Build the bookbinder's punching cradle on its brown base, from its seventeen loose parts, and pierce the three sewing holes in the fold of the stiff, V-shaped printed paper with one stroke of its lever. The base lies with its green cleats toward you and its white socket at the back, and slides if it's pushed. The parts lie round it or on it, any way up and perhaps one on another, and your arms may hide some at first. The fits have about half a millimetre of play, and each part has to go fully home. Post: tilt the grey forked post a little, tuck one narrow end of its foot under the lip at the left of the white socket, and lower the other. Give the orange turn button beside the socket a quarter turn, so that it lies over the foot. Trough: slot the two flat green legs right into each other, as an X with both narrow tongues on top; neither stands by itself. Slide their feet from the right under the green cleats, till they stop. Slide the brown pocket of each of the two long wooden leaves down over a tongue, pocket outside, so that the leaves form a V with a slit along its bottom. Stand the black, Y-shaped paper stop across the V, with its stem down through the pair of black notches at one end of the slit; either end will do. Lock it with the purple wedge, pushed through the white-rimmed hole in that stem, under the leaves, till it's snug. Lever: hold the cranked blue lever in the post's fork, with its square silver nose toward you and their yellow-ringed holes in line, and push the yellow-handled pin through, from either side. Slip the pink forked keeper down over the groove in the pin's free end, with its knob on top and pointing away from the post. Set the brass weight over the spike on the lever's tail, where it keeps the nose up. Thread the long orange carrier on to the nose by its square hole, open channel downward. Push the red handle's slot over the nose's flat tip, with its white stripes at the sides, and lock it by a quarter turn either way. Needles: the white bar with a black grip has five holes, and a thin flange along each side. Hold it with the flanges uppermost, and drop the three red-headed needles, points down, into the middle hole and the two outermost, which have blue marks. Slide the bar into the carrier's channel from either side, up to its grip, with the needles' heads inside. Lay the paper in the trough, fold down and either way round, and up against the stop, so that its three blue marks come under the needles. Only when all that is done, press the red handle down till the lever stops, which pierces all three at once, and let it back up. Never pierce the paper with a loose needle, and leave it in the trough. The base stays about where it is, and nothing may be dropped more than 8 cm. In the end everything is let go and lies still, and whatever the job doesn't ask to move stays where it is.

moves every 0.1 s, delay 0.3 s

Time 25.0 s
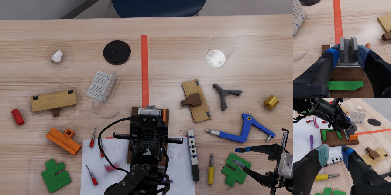C571 R545664275407519532531489595018e587613223 L502688308507550587600500492024e461640231

L499500500
hold
hold
hold
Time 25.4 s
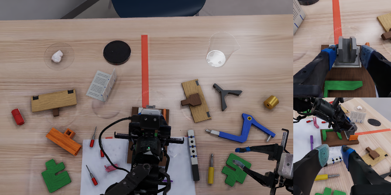C571 R545664275407519532531489595018e587613223 L503689308507550586600500492033e461640230

R493505505496508499500 L498494488
R485510510493515497500 L497488477
R479512508491516497500 L489486472502508499500
R480510508491516497500 L479488472504514498500
R480510508492516497500 L465490477506515499500e452493467
R478510507492515497500 L462492480507516500500e455488468
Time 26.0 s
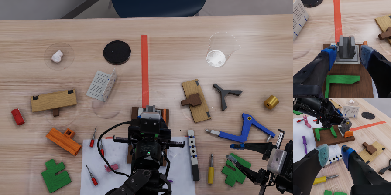C571 R541667278414524544544493590018e587613220 L503684304509548587600499491033e457640227

R484506503494509500500 L470498486503508500500
R484505504494509500505 L472498485503510501500
R485510509493515497505 L473491485506515498500
R478509509492516498506 L462490483508517500500
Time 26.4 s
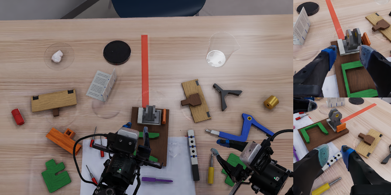C571 R535672282427534559562499578018e586614217 L493680296528541587595499470033e441637218

R478510508491516498500 L460492482507517501500
R479509510492516498500 L460492483506516501500
R478508510493516498500 L460494484506516501500
R485503507496510499500 L471498490504510502500
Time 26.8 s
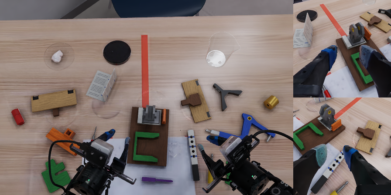C571 R530676286442544568577502564024e583619215 L484675289547531582587499450033e428630214

R484503507495510499500 L472497490504510502500
R485509510493514497500 L472491486507515500500
R477509511493516498500 L463492484508517501500
R480510510492515497500 L464492486507516501500
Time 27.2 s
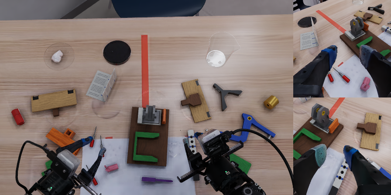C571 R524680290459553574589504546025e575626215 L473672283563524574576503435033e419622214

R489508506495510498500 L476495493504510501500
R490506506496508499500 L480496495503508501500
R492508505495509498500 L483494493504509500500
R488506505495508499500e472511501 L481495494504508501500
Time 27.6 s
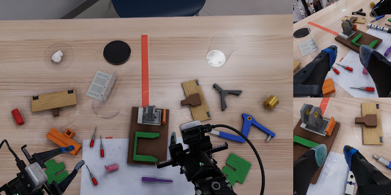C571 R518684293477562575596503527025e565634218 L462669277578516560560509420033e415617216

R491505504496507499500e473509497 L484495496503507500500
R496504501497505500500 L490497498502504500500
R498507500497503500500 L495499501
R499508502498503499500
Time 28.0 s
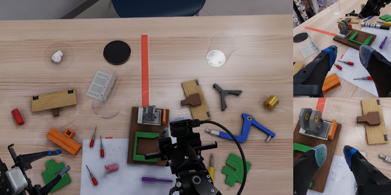C571 R514686297488566574599501515025e557637220 L455666273586513550548513413033e414615218

R497507504498503499500e481504497
R497505506499503500500e480504497
R497507503498503501500
R498509500497502500500
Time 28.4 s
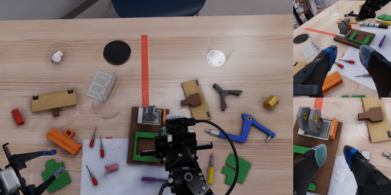C571 R513688297492568573599500512025e552639219 L453666273586513549548514413033e414615219

R497506502498502500500
R498502503
hold
hold
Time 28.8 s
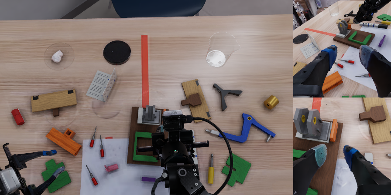C571 R512691299494570571600500508025e547640220 L454666273586513549548514413033e414615219

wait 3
R500504506
R500509512
R500511516
R500511514
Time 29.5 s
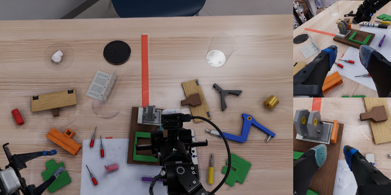C571 R512691299495570571600499507025e545640221 L454666273586513549548514413033e414615219

R504508505
R508504497
R507502495
R509502496
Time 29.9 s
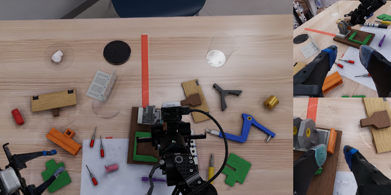C571 R512695305495570572600500507025e544640225 L454666273586513549548514413033e414615219

R510502497
R511502497
R512502499
R513502501
